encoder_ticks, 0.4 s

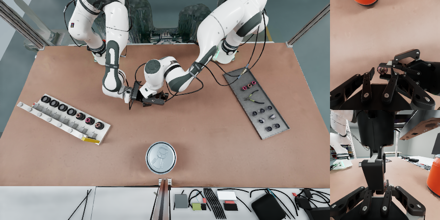R joints 86 47 -55 -130 141 93 -139, 461 -41 142, 15 96 -23, 99 -16 0, 36. L joints -35 43 -23 -80 17 119 -51, 459 -37 141, 0 -1 -100, -16 -99 0, 57. Camera 818 25 943, -33 -2 -94, 0 100 -2
3032,2584,1422,571,3651,3110,468,36,1648,2543,1792,1137,2245,3408,1469,57

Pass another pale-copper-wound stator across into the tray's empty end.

3032,2584,1422,571,3651,3110,468,0,1648,2546,1793,1142,2244,3403,1471,58
